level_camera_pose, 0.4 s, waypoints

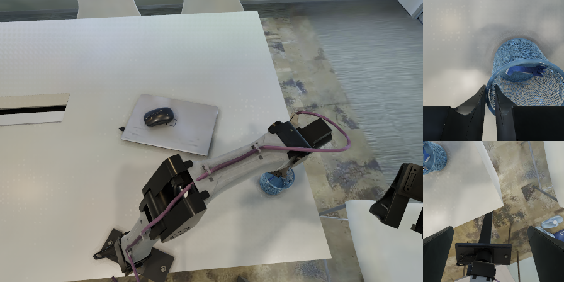R 343 397 53, 16 88 45, 93 1 -36, 87. L 173 608 224, 13 93 34, 85 7 -53, 10. Camera 702, 0 89 46, 100 0 0
R586599263516588545593501464087 L543652306513593534585507447010

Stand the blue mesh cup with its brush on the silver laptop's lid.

L542651307510594532584509447000
